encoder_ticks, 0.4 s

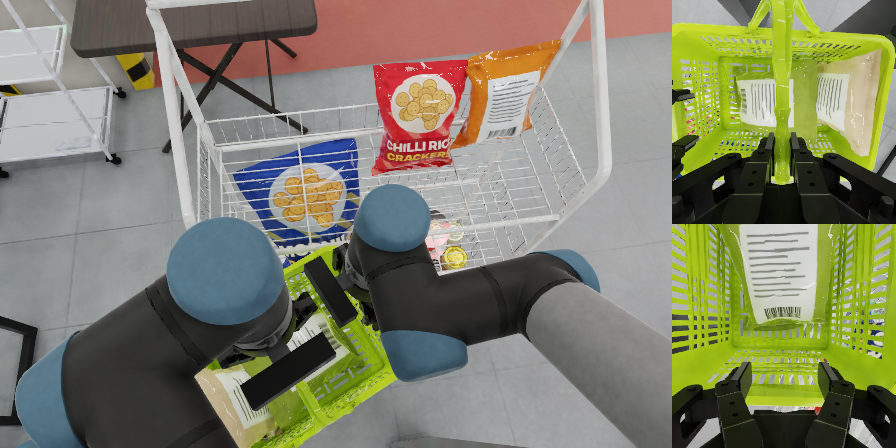R joints -175 -94 139 -133 -85 251, 328 -62 964, -3 9 -100, 92 40 1, 58. L joints -240 -115 133 -109 -90 95, 264 64 1076, 0 1 -100, -42 91 1, 11. Camera 152 1 1651, 42 -7 -91, -15 -99 1
55,980,3626,530,1086,4905,58,-679,744,3567,812,1024,3133,11

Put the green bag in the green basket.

81,1025,3645,462,1062,4941,58,-679,744,3567,812,1024,3133,0
